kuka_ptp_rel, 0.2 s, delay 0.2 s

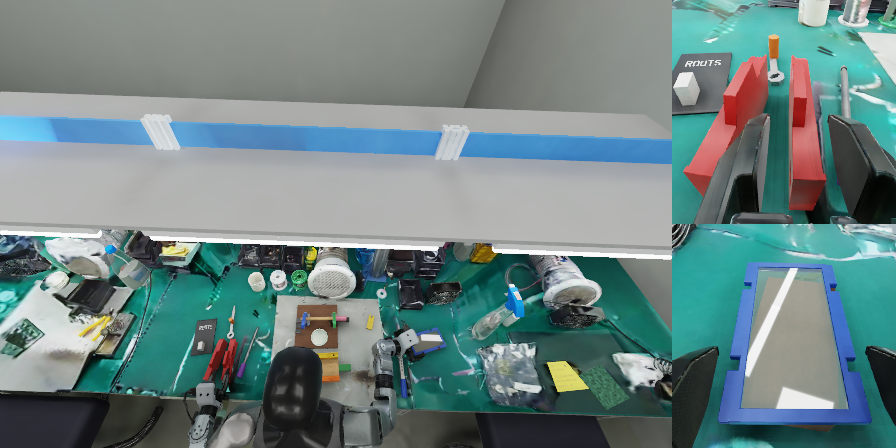R joints -26 -22 -1 15 46 5 -67, 286 -373 35, 31 -86 -40, -94 -34 1, 81. L joints 53 40 7 -11 -49 -38 -13, 130 308 72, 96 7 -26, 7 -100 1, 33. Camera -48 -66 1090, 64 3 -76, 7 -100 2

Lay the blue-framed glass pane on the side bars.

R: PTP_REL {A1 -0.58, A2 -0.08, A3 -0.22, A4 1.82, A5 -0.18, A6 -0.68, A7 1.11}
R: GRIP(81.4)
L: PTP_REL {A1 0.26, A2 -0.01, A3 -0.02, A4 -0.26, A5 0.33, A6 0.06, A7 0.31}
L: GRIP(33.7)
